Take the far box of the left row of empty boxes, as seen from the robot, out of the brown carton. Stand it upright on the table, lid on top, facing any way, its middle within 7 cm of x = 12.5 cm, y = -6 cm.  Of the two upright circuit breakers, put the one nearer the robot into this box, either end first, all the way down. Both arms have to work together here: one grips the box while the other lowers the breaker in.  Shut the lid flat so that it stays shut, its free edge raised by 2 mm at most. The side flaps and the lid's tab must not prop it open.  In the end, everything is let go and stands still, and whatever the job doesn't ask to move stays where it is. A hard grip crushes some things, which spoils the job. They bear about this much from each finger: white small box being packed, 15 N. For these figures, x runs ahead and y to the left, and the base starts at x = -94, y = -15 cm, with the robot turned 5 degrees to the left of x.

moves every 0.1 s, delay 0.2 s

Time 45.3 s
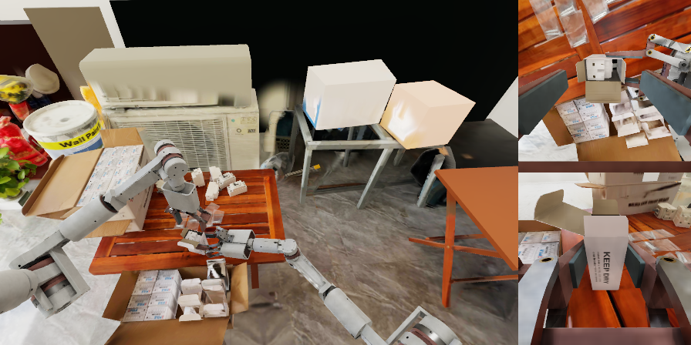C545 R445690357410534527529501596038e569649265 L445674359505600500595496469077e381625304 E500545

L494515498497499492500
L497515499499499496500
L498516499
L502509498
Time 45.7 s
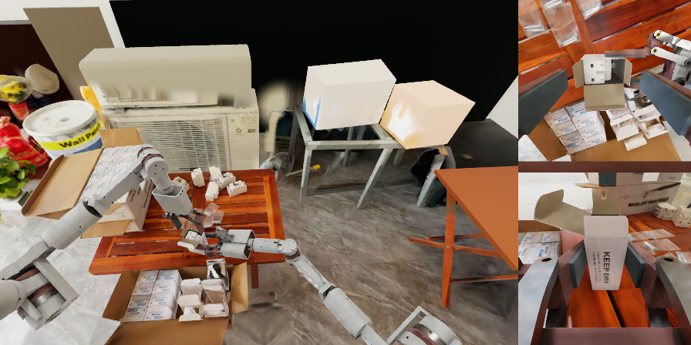C545 R445690357410534527529501596038e569649265 L443680358517598496594483471077e376627299 E500545

L506503498
L504502499501500505500
L501502499503500510500
L501502500503501511500
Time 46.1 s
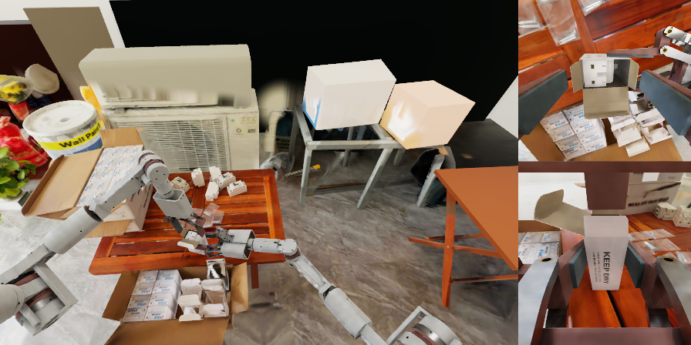C545 R445690357410534527529501596038e569649265 L443683357514599496595486472077e377628298 E500545

L500502500503501510500
L501499500502500505472
L502497500500500501472
L500497500500500500460
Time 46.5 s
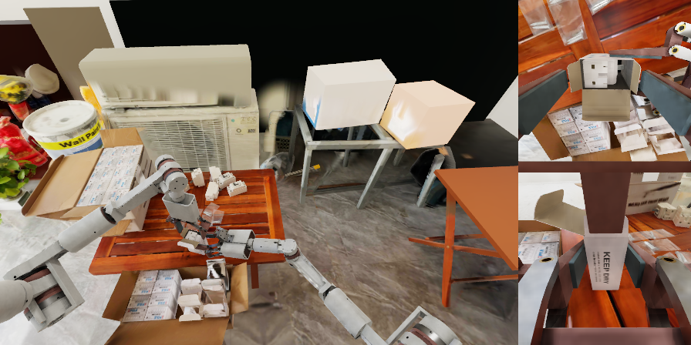C545 R445690357410534527529501596038e569649265 L443684357501600500596499471074e381628301 E500545

L499497500500500500473
L500498500500500500484
L498500501500500501495
hold
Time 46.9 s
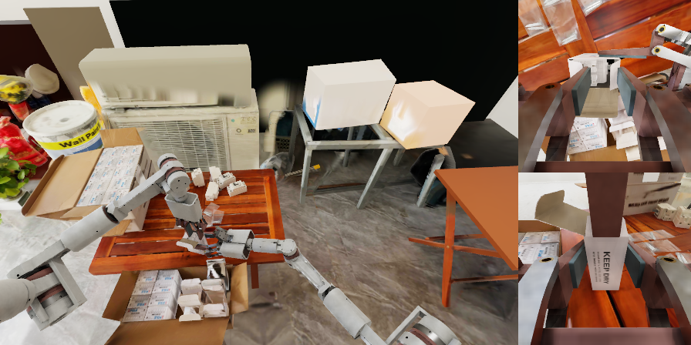C545 R445690357410534527529501596038e568649265 L444682357501600500596499471026e382628301 E500545

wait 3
L500501500
L500503500
L500504500
L500504500
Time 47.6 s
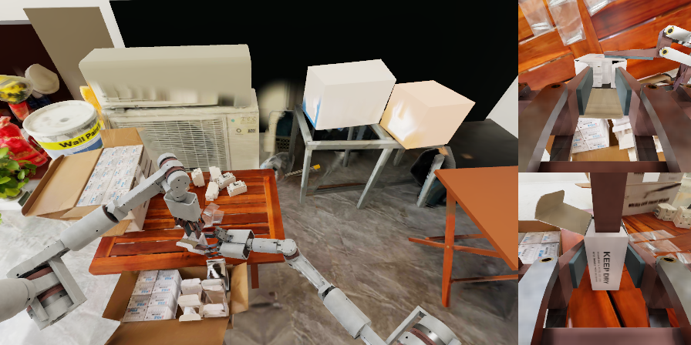C545 R445690357410534527529501596038e568649265 L444682357501600500596500471026e382627301 E500545

L500504500
L500500500
L500500500
hold
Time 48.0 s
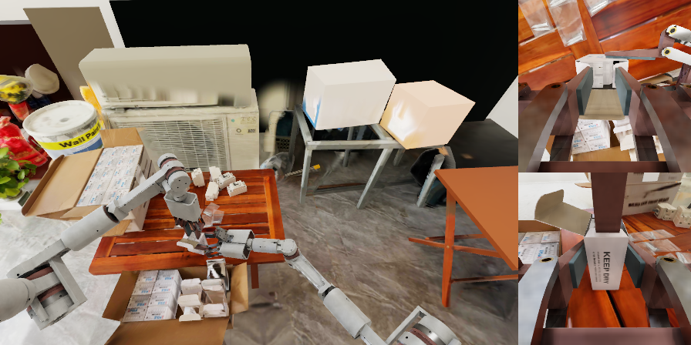C545 R445690357410534527529501596038e568649265 L444683358501600501595500470026e381628301 E500545

hold
L500488499505500498500
L499475497510500497500
L498476495509501497500
L499482495507501497500
L497490489507500498500
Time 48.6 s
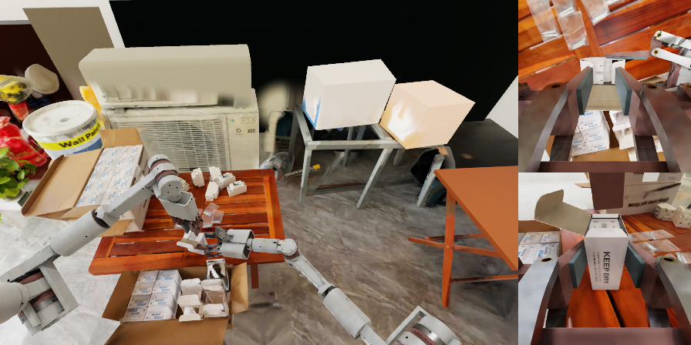C545 R445690357410534527529501596038e568649265 L444675357505599511595499470026e377629298 E500545

L495496483508500498500
L492499472510500497500
L489500463513500496500
L491504469510501497500e417420508
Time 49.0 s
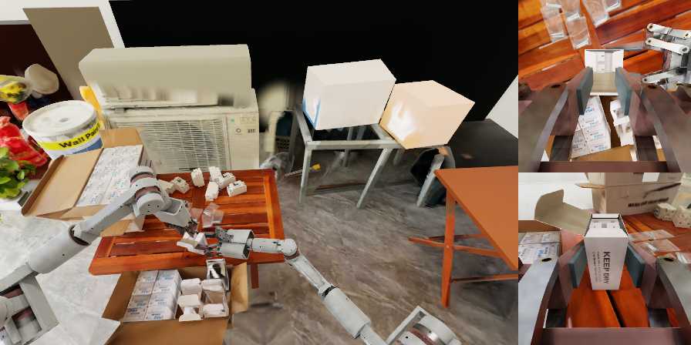C545 R445690357410534527529501596038e568648265 L441672350508597524596500471026e366627293 E500545

Re486467500 L478507479506501502500e457452483
Re485461501 L491501486505500499500e486483467
Re490472502 L498505492503500498500e496498469
R499503499e494482503 L498512496e502509472
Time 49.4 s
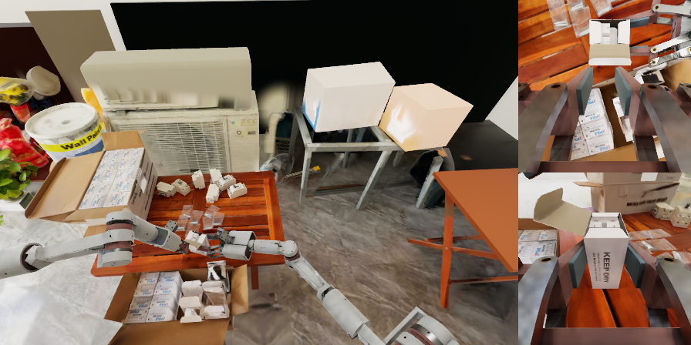C545 R455694359410535526528500596038e576647268 L448678344510594533596500472026e358618290 E500545

R500506499 L500521498
R500508500 L502525503
R500508500 L502513506e514520484
R500506500 L502499509e518522485
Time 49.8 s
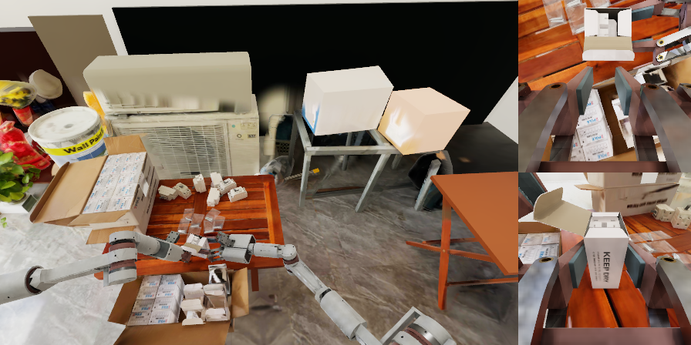C545 R452703355410535526528500596038e573651265 L445694340511593535596499472026e357631277 E500545

R500504500 L506492512
L506488515
L506490518e520512500
L506494518e524516496
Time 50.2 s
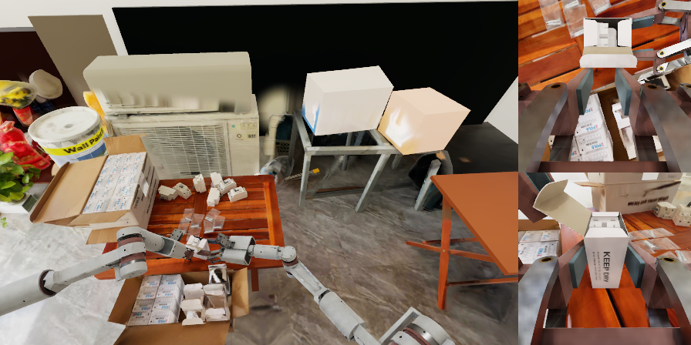C545 R452704355410534526528501596038e572651265 L446692344511593535596499472026e363636274 E500545

L506501517
L506506517
L504504512494500502500e522504511
L502501507488500504500e529501520
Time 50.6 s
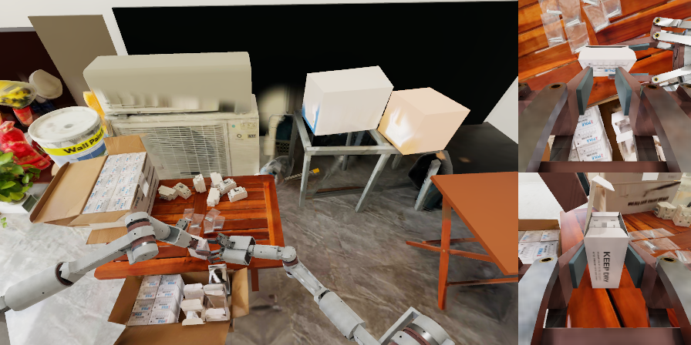C545 R452704355410534526528501596038e572651265 L448692352510593535596500472026e371639277 E500545

L504497507487500503500
L503496507486500504500
L502496505492500502500
L502496504
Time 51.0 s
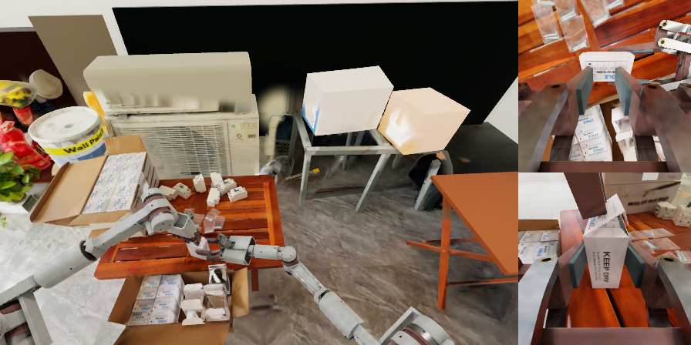C545 R452704355410534526528501596038e572651265 L449693353505599515596500472026e379638285 E500545

hold
hold
hold
L500501500499500500500
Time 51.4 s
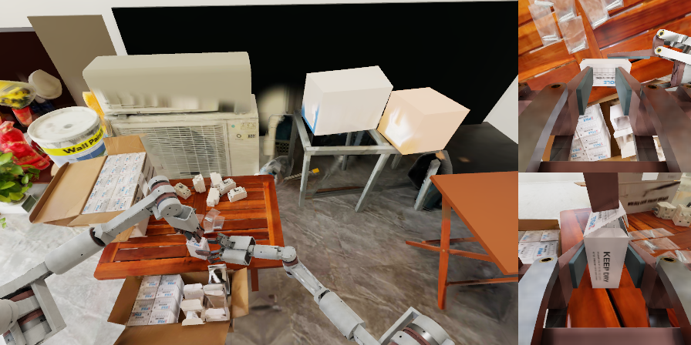C545 R452704355410534526527501596038e572651265 L450692355505599514596499472026e382636289 E500545

L500503500497500501500
L500503501497499501500
L501502501
L501502501498500501500
L501503500497500501500
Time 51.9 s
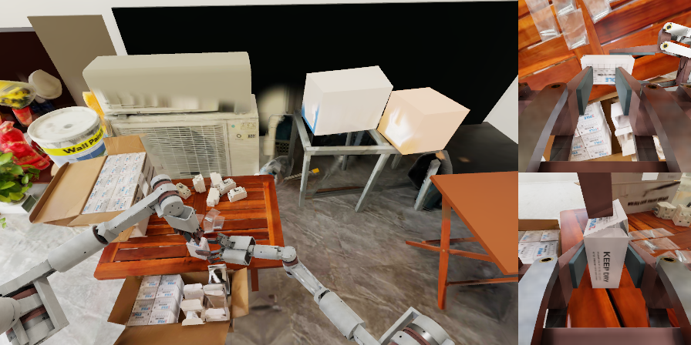C545 R452704355410534526527501596038e572651265 L449694354503599511596500472026e383636290 E500545

L501503501497500501500
L500503501
L500502501498500500500e507502501
L500503500497500500500e508502501
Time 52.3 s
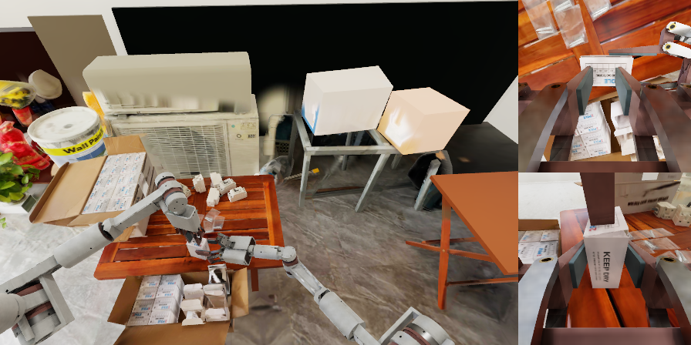C545 R452704355410534526528501596038e572651265 L449695355502600507596500472026e385635291 E500545

L501503500
L501502501498500501500
L501503500
L500500500
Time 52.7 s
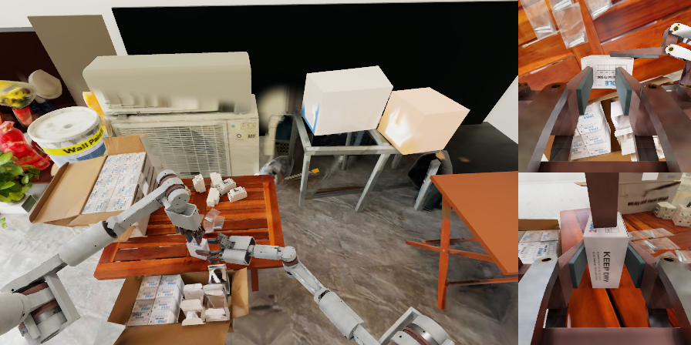C545 R452704355410534526527501596038e572651265 L449696355501600504596500472026e387635292 E500545

L500500500
hold
L500499500
L500499499
hold
R500499500500500500522 L500490500
R500499500500500500522 L499480500
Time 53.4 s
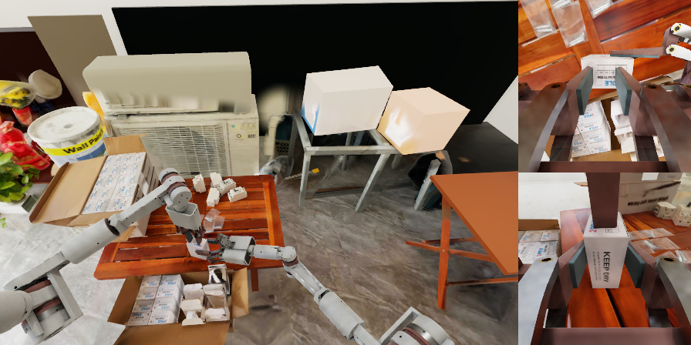C545 R452704355410534526527501596038e572651265 L449696355501600504596500472026e388635293 E500545

R500500500500500500516 L496477499
L492479497
R511494497 L485476495
R522489494 L478471493
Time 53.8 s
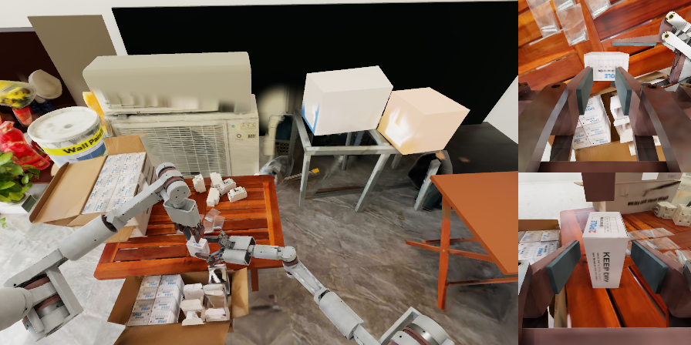C545 R452704354410534526528501596059e574652264 L448688354501600503596500472026e386633294 E500545

R534484492 L481476494
R542482488 L486482495
R535486491 L493490497
R527491493 L498497500
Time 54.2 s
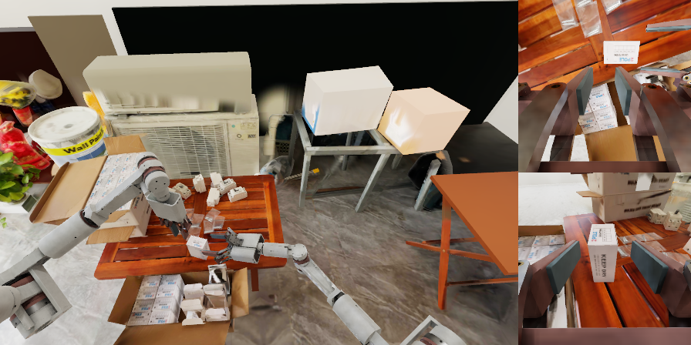C545 R461696353409533526528501596059e582654261 L441679351501600503596500472026e382632294 E500545

R514495496
R504500500
hold
hold
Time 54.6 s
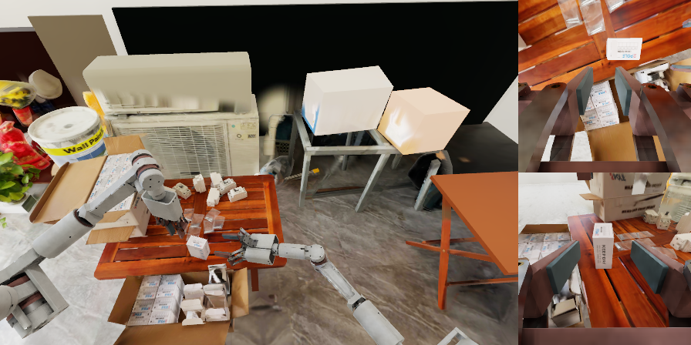C545 R470693350409533526528501596059e592657257 L439678351501600503596500472026e381631294 E500545

hold
hold
hold
hold
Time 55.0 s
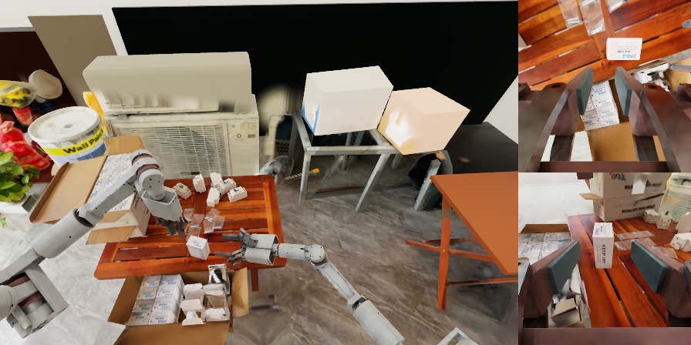C545 R470693350409533526528501596059e592657257 L439678351501600503596500472026e381631294 E500545

hold
hold
hold
hold
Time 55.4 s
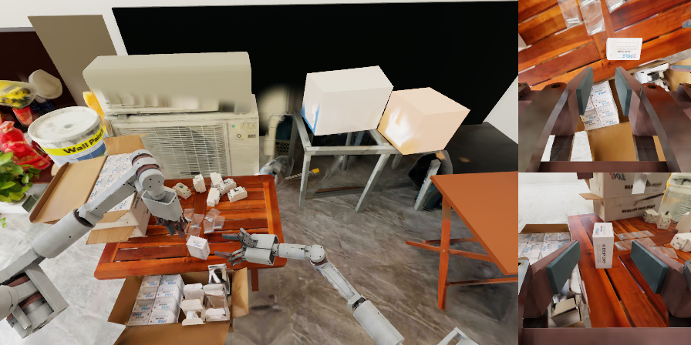C545 R470693350409534526528501596059e592657257 L439678351501600503596500472026e381631294 E500545

hold
hold
hold
hold
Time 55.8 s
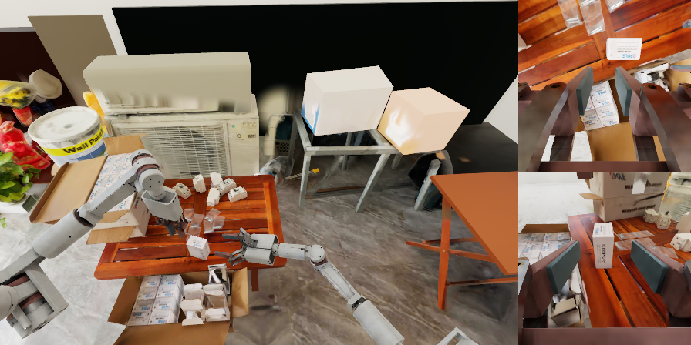C545 R470693350409534526528501596059e592657257 L439678351501600503596500472026e381631294 E500545

done
